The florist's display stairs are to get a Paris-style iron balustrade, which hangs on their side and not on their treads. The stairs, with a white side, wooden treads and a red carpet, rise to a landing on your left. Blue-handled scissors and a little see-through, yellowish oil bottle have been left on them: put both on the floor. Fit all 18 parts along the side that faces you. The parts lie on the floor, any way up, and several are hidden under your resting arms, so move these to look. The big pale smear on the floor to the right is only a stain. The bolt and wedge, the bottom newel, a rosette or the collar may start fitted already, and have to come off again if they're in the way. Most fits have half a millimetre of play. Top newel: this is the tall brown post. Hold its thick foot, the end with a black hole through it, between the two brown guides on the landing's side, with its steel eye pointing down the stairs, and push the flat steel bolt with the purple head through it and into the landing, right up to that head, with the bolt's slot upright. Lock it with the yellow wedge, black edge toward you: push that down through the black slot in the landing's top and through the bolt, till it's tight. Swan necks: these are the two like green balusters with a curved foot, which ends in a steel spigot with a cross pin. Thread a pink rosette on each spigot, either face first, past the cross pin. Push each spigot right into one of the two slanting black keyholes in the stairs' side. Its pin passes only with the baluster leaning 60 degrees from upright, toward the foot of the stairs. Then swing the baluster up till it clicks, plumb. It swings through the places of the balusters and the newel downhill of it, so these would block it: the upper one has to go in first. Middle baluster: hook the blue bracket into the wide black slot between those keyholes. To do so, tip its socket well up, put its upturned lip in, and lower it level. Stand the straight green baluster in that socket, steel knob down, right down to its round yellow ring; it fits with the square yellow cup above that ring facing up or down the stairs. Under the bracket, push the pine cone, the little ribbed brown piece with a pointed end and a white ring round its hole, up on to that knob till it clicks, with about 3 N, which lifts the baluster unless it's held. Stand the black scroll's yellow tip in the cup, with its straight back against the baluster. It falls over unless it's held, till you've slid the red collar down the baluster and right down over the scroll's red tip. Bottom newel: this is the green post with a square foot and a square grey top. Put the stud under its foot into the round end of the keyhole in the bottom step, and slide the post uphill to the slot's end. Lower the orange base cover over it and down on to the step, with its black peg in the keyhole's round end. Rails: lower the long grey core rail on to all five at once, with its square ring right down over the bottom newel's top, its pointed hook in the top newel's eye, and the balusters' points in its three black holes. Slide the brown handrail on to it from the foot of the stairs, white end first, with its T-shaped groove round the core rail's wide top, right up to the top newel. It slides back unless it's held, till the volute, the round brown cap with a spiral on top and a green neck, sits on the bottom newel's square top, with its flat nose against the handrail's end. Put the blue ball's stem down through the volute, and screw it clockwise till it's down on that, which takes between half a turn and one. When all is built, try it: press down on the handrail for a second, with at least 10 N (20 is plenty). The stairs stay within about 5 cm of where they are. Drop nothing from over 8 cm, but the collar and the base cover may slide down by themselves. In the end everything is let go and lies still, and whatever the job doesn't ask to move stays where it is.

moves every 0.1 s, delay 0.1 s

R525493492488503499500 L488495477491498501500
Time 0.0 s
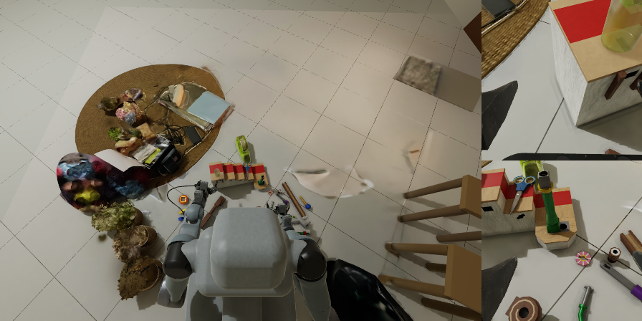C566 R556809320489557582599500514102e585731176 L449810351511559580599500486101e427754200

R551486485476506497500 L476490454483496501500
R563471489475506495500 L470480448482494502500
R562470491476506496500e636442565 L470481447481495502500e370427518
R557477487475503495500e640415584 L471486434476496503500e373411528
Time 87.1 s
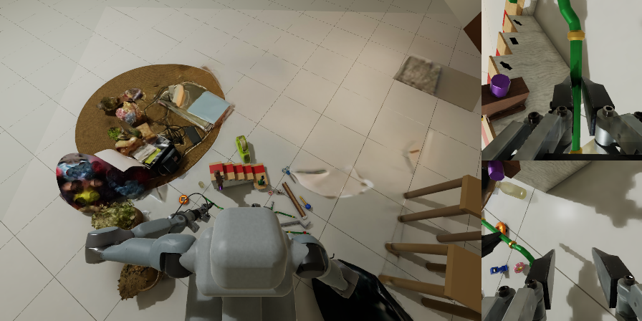C566 R503815304452574546584554500035e613743215 L463823316560564548451577459010e368705249

R501498502 L534486505517531507491
R501498503 L534487504517531508491
R501498503 L534485506517530507491
R501499502 L535485505517531507491
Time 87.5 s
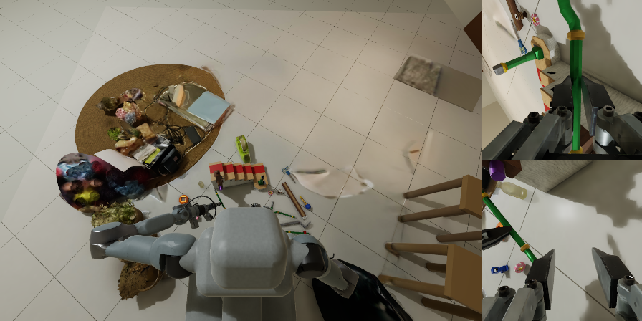C566 R503814305452574546584555500036e613743215 L478818315572561532434575506010e370709254

L535485505518531507491
L535485506517531507491
L535484505517531507491
L536483506518531506491e513516525
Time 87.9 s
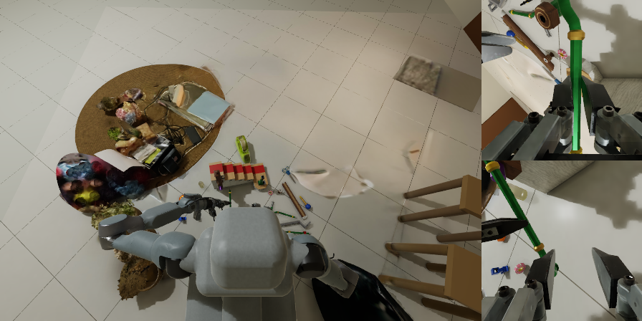C566 R503814305452574547584555500035e613743215 L492814315576564512441559554010e374714263

L536484504517531506491e515516528
L536483506517531507491
L535483507518531507491
L529486504514525505491
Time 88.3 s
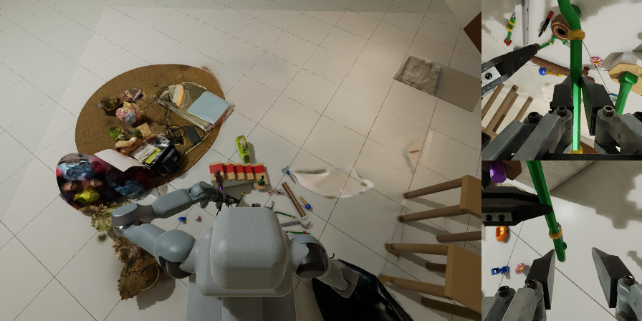C566 R503814305452574547584555500035e613743215 L506809314570571494470536588010e380719275

L521490503510518504491
L510495502505509502491
L503497502
L498500501
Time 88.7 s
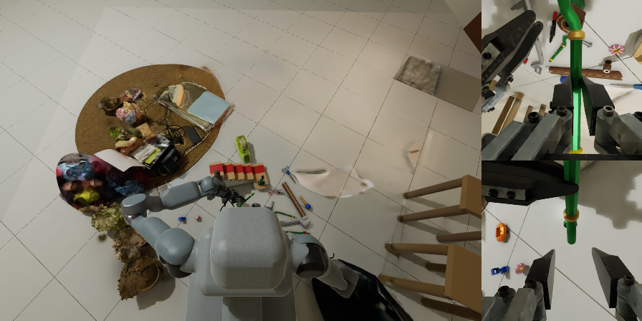C566 R503814305452574547584555500036e613743215 L512807314566574489484528595010e385719284

L499499502
L499499502
L499499502
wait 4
R494507504500502500487
R489513509500503500487
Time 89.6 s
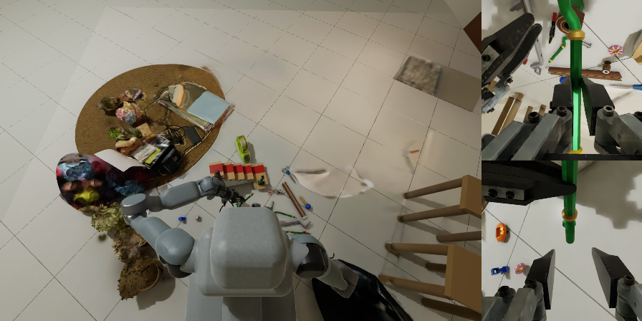C566 R503815306453574548584554499032e611744215 L512807314566574490484528595010e385719284

R486517509499502500491
R489518509
R492514506
R494511503
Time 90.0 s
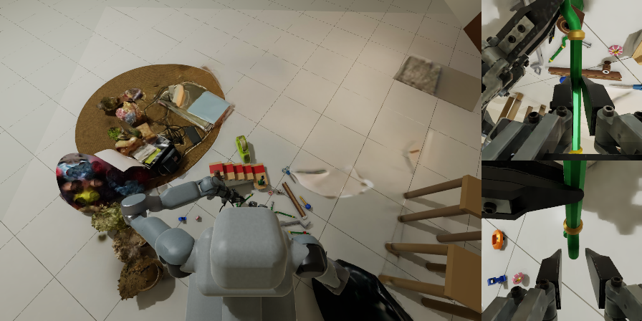C566 R499820310454575548584554497023e606749217 L512807315566574490484528595010e385719284

R495506500
R497502499
R498501499
R498500499
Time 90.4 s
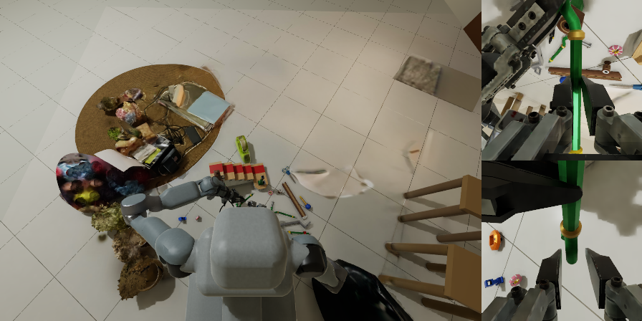C566 R498822310454575548584554497023e605750218 L512807315566574490484528595010e385719284

R498500499
R498501499
R498501499
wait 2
R499500500500500500477
R500500500500500500477
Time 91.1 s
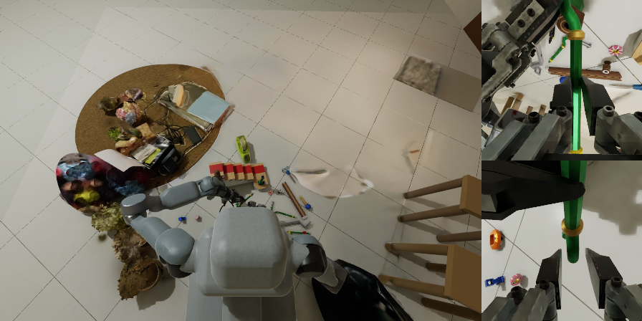C566 R498822310453574548584554497013e605750217 L512807315566574490484528595010e385719284

R500500500500500500487
R501500500500500500491
R501500500500500500491
R500500500500500500491
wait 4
L500500500500500500514
L500500500500500500513
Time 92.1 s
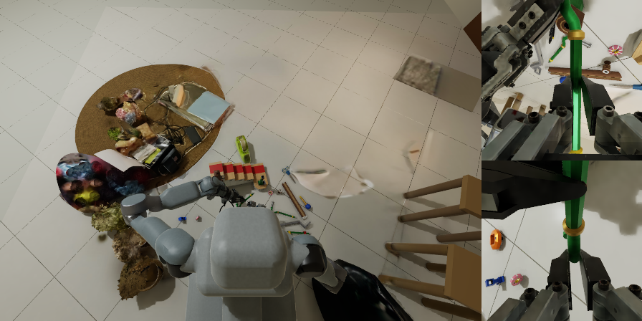C566 R498822310453574548584554497010e605751217 L512807315566574490484528595011e385719284

L500500500500500500511
hold
hold
hold
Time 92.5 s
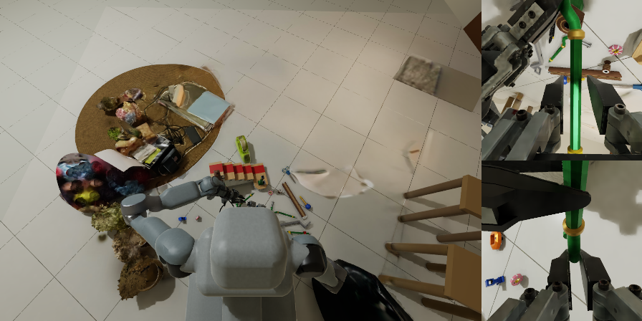C566 R498822310453574548584554497010e605751217 L512807315566574490484528595022e384718283

hold
L493492501
L485484502
L481480503
L482479502
L490487501
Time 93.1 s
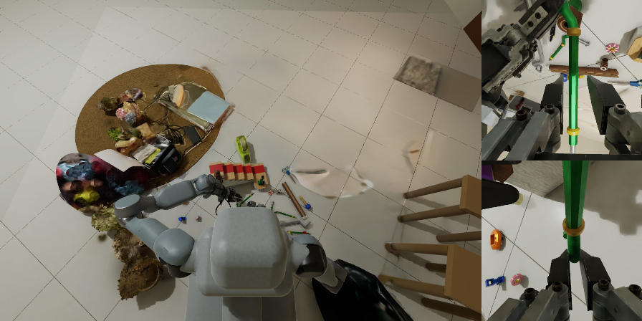C566 R498822310453574548584554497010e605751217 L505799315566574489484528595022e381714281

L497496501e498493502
Le500496504
L499502499
hold
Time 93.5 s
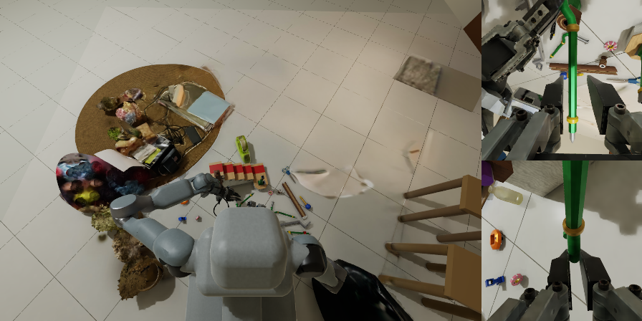C566 R498822310453574548584554497010e605751217 L504798316566574490484527595022e379711280

hold
L490511501502486496534
L480521502505472492534
L474527493503469491523
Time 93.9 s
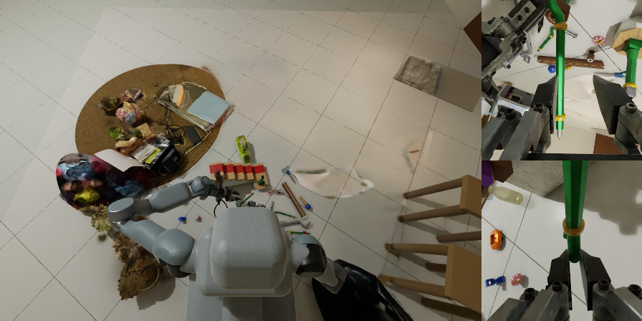C566 R498822310453574548584554497010e605751217 L500802319571570509466524591050e376711273

L478524492503469490506
L476526493503468491500
L475528489502469492500
L472530486499468494500
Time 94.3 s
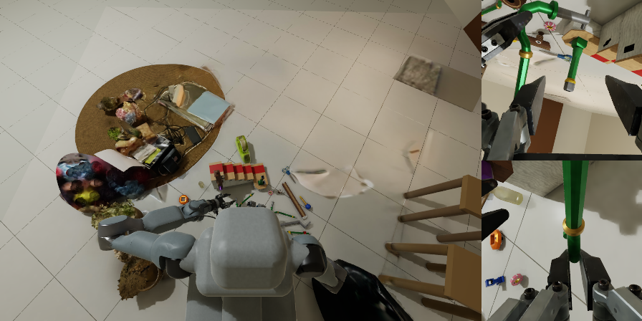C566 R498822310453574548584554497010e605751217 L490811321567557547431525567055e372713258

L469531485497467496500
L467530481495468499500
L465530479493468500500
L464529477490469502500e511524478
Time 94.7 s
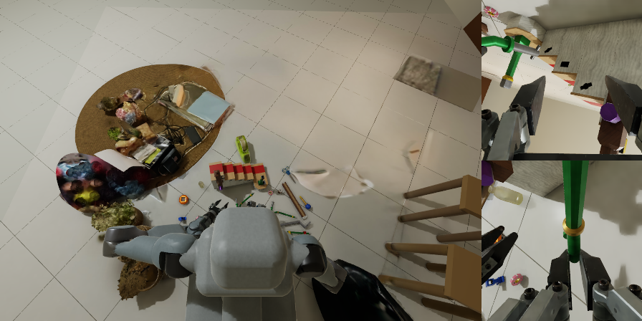C566 R498822310453574548584554497010e605751217 L475822317538559571408530524055e375722250

L463528475487469504500e512523477
L462524478487469504500
L465523477487470503500
L463523478487469504500
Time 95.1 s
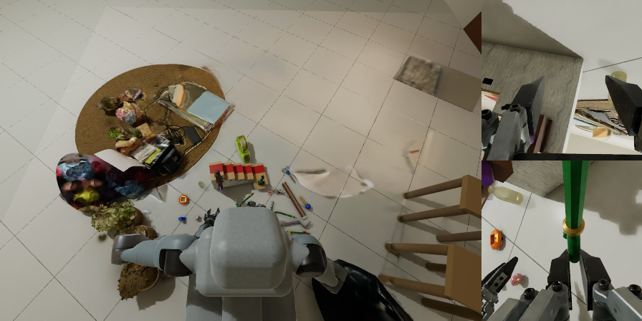C566 R498822310453574548584554497010e605751217 L457834307500574567406523475055e380731243

L463523479487469504500e518523478
L462524480487470504500e520523474
L458525478487469505500
L464521482489473505500
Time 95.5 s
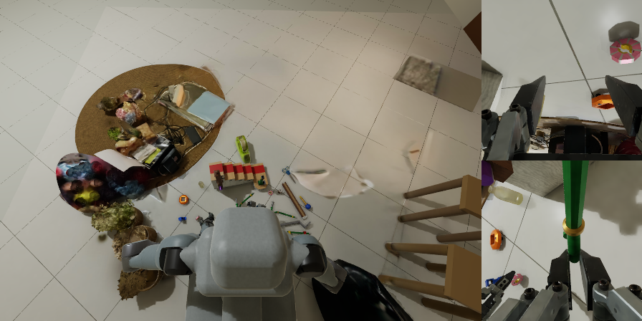C566 R498822310453574548584554497010e605751217 L440845298469585543427507433055e387740237

L471517487491478504500e518517485
L484509495496488502500e512510485
L494504497499496500500
L499501498
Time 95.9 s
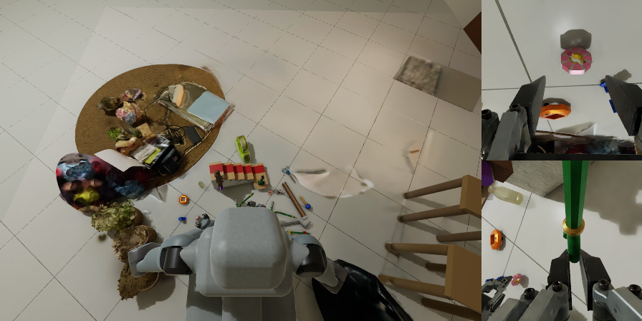C566 R498822310453574548584554497010e605751217 L432849295459586529441499419055e392745233

hold
hold
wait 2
L501500499501500500500
L500501497502500499500
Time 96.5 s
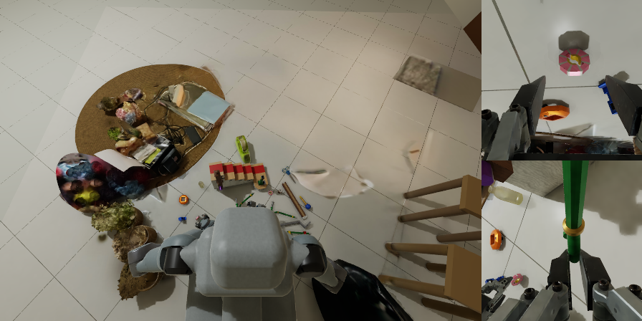C566 R498822310453574548584554497010e605751217 L432849295459586530441500419055e392744232

L500501497e503500486
L499500498e504501488
hold
hold
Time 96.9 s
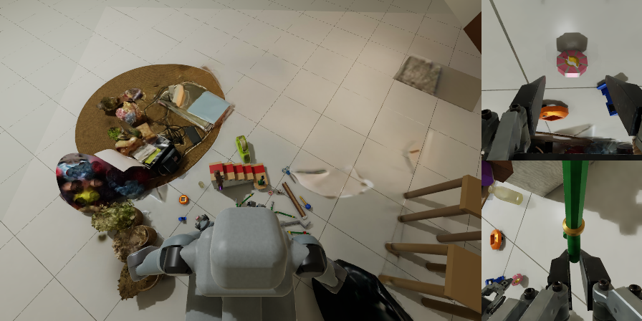C566 R498822310453574548584554497010e605751217 L432849294460586530441501419055e393744229

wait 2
L496511504
L491522508
L485525509e512509490
L485523509e514509487
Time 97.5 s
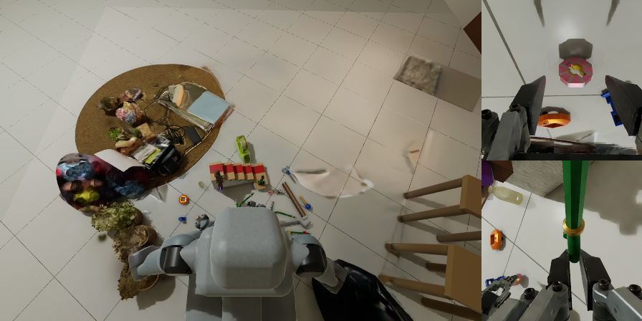C566 R498822310453574548584554497010e605751217 L430856298461586532440502420055e394746229

L488517503
L491511501
L496505501
L498502501e504502495
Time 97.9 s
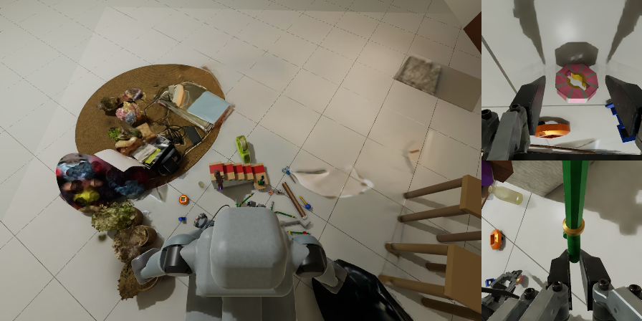C566 R498822310453574548584554497010e605751217 L427861298460586531441501419055e397748226

Le504502495
hold
hold
L500500500500500500460
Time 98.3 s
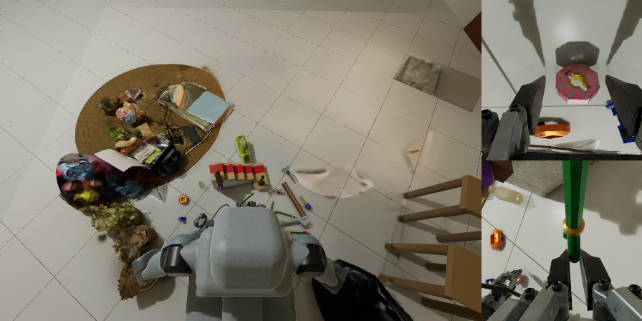C566 R498822310453574548584554497010e605751217 L427861298460586531441501419055e398748225

L500500500500500500460
L500500500500500500460
L500500500500500500465
L500500500500500500465
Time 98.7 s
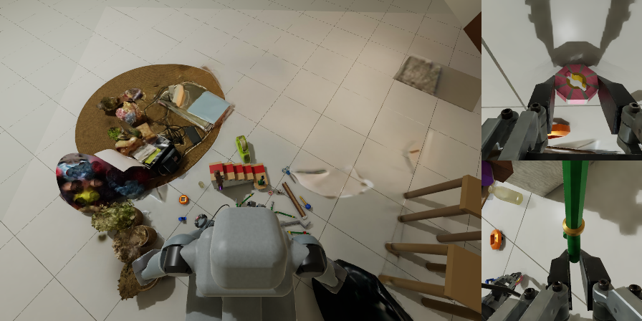C566 R498822310453574548584554497010e606750218 L427861298460586531441501419036e397747225

L500500500500500500465
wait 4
R498491503511491497491 L501479500500499497490
R495482506522481495491 L502459499500497494490
R492479505525478494491 L507451500501491482490
R492479506525478494491 L513453496501487470490e465450473
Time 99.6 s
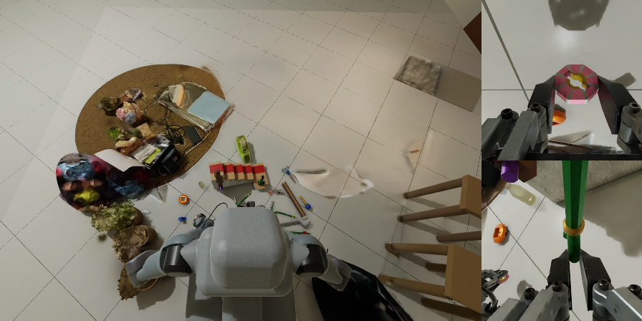C566 R496816313447564555585545529010e612746223 L428850296470592526447507415036e390738222

R492478505524478494491 L508450499502485469490e466440470
R494480506524478493491 L507451497502484469490
R493480506525478494491 L507453497502485469490
R494480507525479494491e513489518 L504454495501486470490
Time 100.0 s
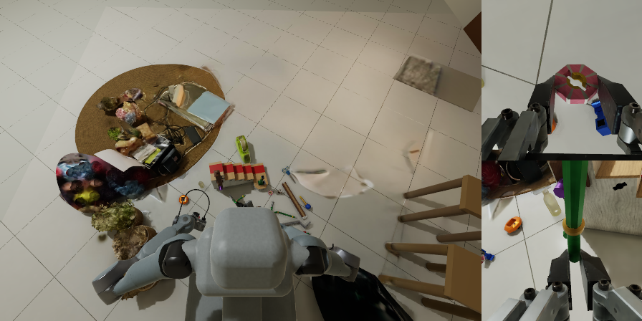C566 R493806315434549557571518568010e620741231 L433831294512596525478527406036e379715211

R495482507524479494491e511490517 L503455494500485470490
R494480507525479494491 L501457493500485470490
R495481508525479493491 L500459493500484470490
R494481507525478493491 L499459493500483471490
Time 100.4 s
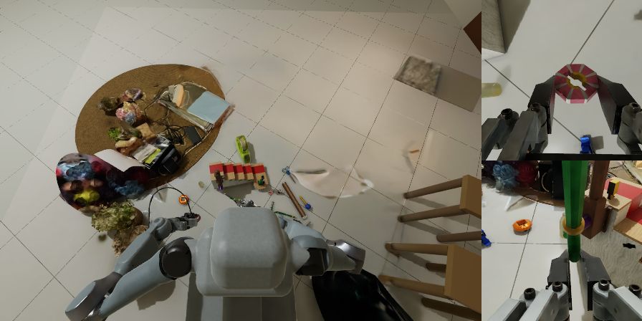C566 R490798316420536549546483587010e625736239 L438811292550581531513529405036e380699196

R495480509525478494491 L500459493500484471490
R495480509525479494491 L501460493499485470490
R497484508520484495491 L502462494499484469490
R498489506514489497491 L503464494499484469490
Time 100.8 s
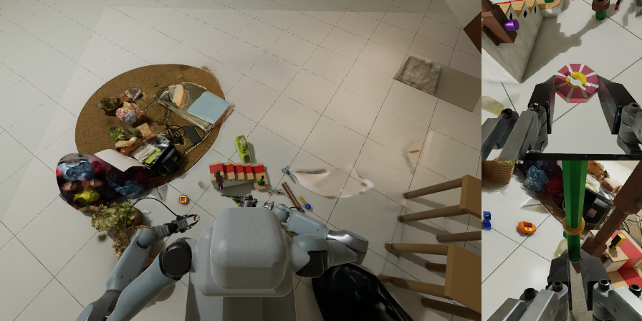C566 R488790318411529535516450585010e627733248 L440792290573551546545514412036e388696185

R499495503506494498491 L507470497496483470490
L511475501493482471490
L517482507490482472490
L519488513488481473490e520517486
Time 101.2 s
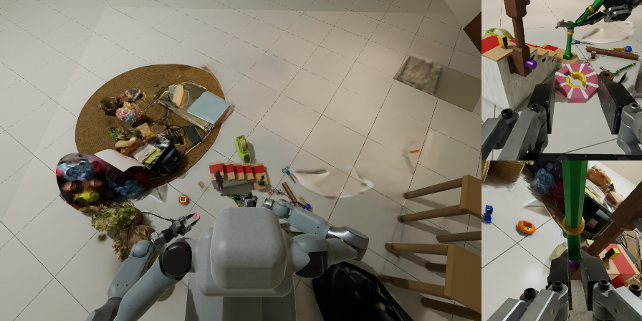C566 R487789319410529531511445583010e628733250 L444781291574524563567481428036e393698180

L523494521486481474490e521521487
L526498527484481475490
L528500530482482476490
L530502531481482476490
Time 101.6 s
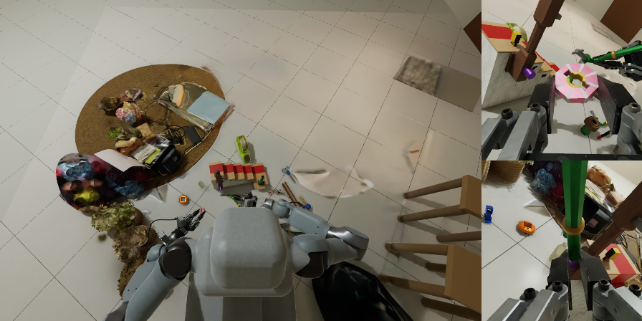C566 R487789319410529531511445583010e628733250 L452782301559518579571441460036e400705176

L530502532482482476490
L530501532482482476490
L530500532482482476490
L530499533483481476490e543537495
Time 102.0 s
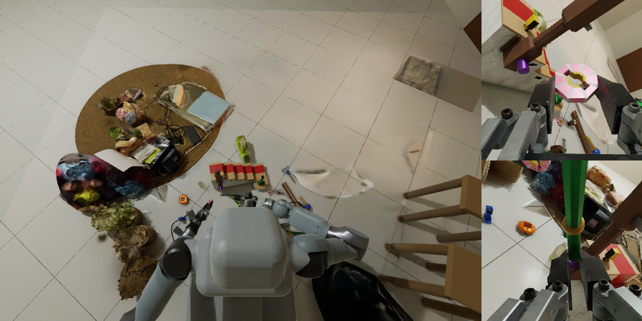C566 R487789319410529531511445583010e628732250 L462786313542526587551414501036e410716174

L525497527487486481490e539532497
L520495521491490486490
L510496512496495493490
L506495504
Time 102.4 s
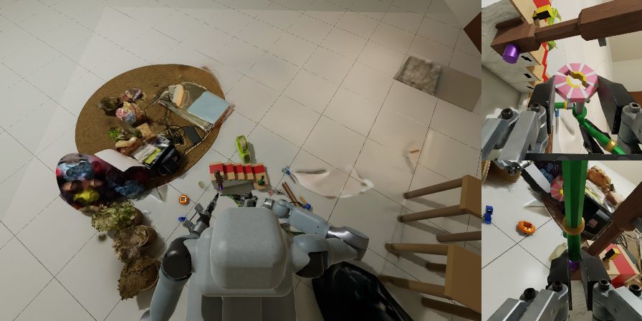C566 R487789319410529531511445583010e628732250 L469786321533532589532408522036e422725173

L501498501
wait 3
L504500500
L507502499502500499490
L506502499
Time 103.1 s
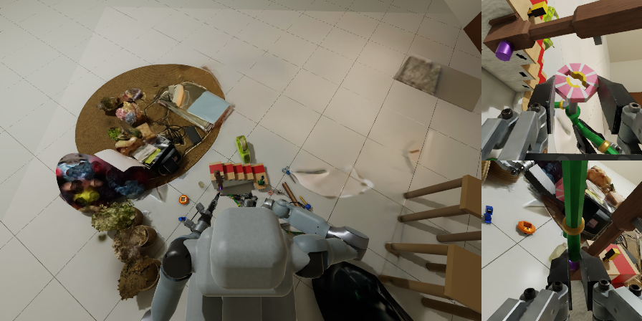C566 R487789319410529531511445583010e628732250 L471785321533530589531407520036e423727173

L502503499
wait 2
L501501500
L502502500
L502501500
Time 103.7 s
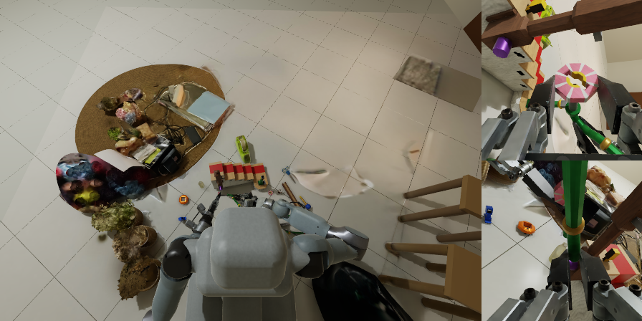C566 R487789319410529531511445583010e628732250 L472787321533530589530407520036e423727173

Le493500503
L502501500e493500503
L505502500
L505502500
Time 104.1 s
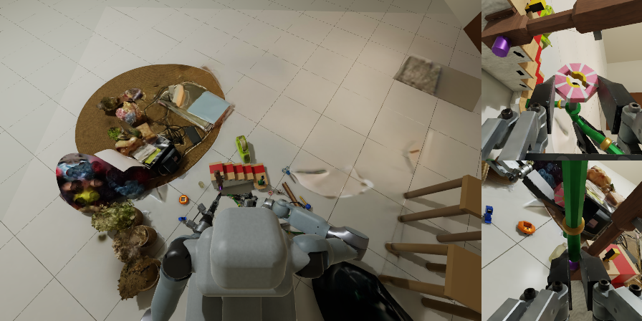C566 R487789319410529531511445583010e628732250 L473787321533530589530407520036e422727174

L505502500
L505502500499501500490
L505502501
L505501501
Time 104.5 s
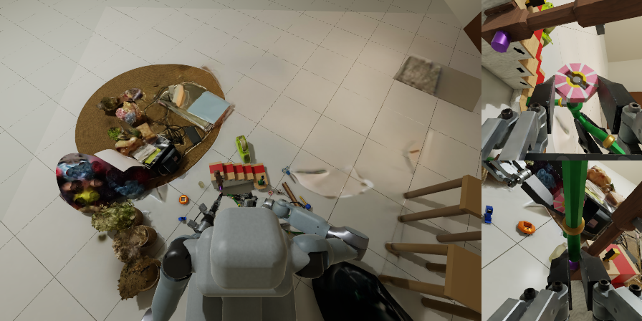C566 R487789319410529531511445583010e628732250 L475788321534531589530407521036e423728174

L505501500
L503501500
Le495500502
Le495500502
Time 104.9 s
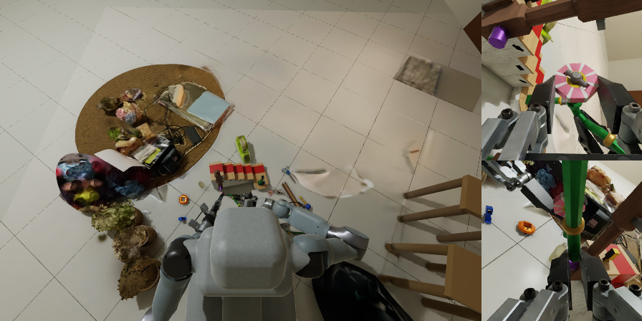C566 R487789319410529531511445583010e628732250 L476788321534531589530407521036e423729175

hold
hold
hold
L506502500
L512504501
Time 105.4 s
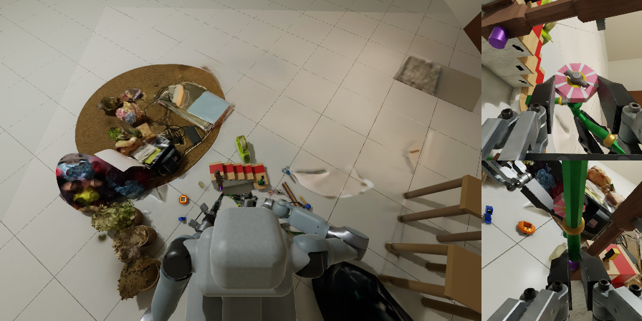C566 R487789319410529531511445583010e628732250 L477788321534531589531407520036e423730175

L515505501
L515505502
L509503501
L503501500e496501503
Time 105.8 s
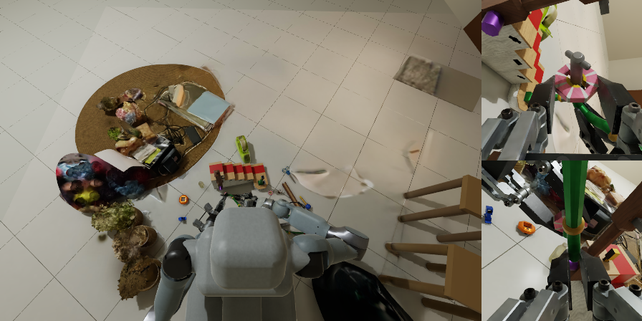C566 R487789319410529531511445583010e628732250 L482790322534531589530407521036e424732176

Le494500502
hold
hold
hold
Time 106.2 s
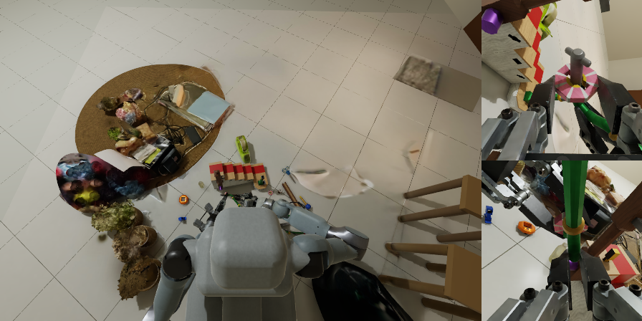C566 R487789319410529531511445583010e628732250 L482790322534531589530407521036e424732177

L500500500500500499514
L500500500500500499511
L500500500500500500509
hold
hold
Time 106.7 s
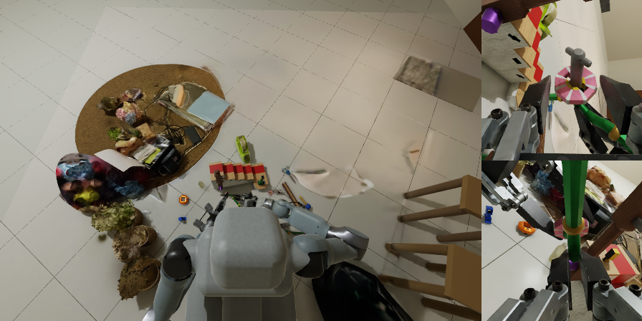C566 R487789319410529531511445583010e628732250 L482790322534531589530407521045e423732177

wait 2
L487496499
L473491498
L465489497
L465489496
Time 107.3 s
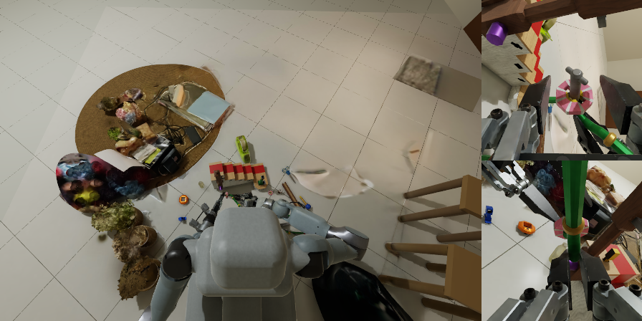C566 R487789319410529531511445583010e628732250 L474787321534530589529407521045e420728176

L479494497
L493498499
hold
hold
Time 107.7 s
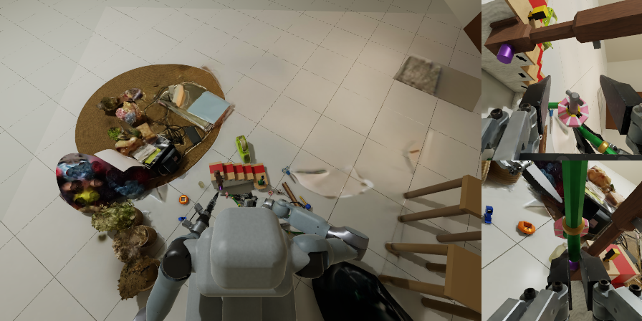C566 R487789319410529531511445583010e627733250 L469785321534530589530407520045e416724175

hold
hold
R500510504489507506491 L499500499500500500534
R501520509477513512491 L499500499500500500534
R501526510473515514491 L500500500500500500523
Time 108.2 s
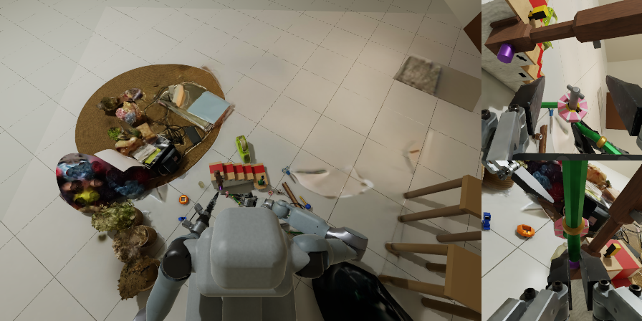C566 R487791320410527534520456588010e626734249 L468785321534531589530407521065e416724175

R502526513473515514491 L500500500500500500506
R502526512473514514491 L496517508506503513500
R502526512473514513491 L493533516512506527500
R502526511473514513491 L492543518514507530500
